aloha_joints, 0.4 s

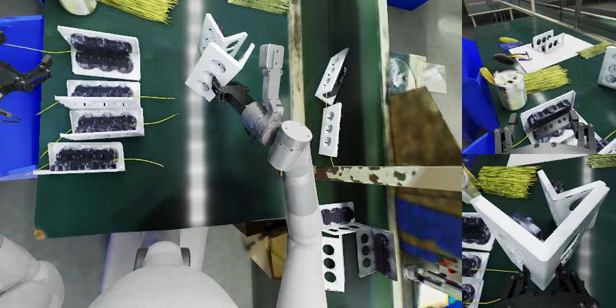R joints 32 29 -28 -109 92 59 -46, 529 -70 172, 64 43 -63, 36 -90 -24, 33. L joints 3 13 -30 -126 0 49 -48, 466 312 229, 93 -26 -25, -28 -96 -3, 70. Camera 297 37 701, 9 -28 -96, 13 -95 29
[0.045, 0.219, -0.526, -2.202, -0.001, 0.855, -0.840, 1.00, 0.566, 0.506, -0.481, -1.897, 1.605, 1.029, -0.803, 0.47]

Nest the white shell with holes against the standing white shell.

[0.045, 0.219, -0.526, -2.202, -0.001, 0.855, -0.840, 1.00, 0.621, 0.242, -0.725, -1.759, 1.391, 0.756, -1.226, 0.00]
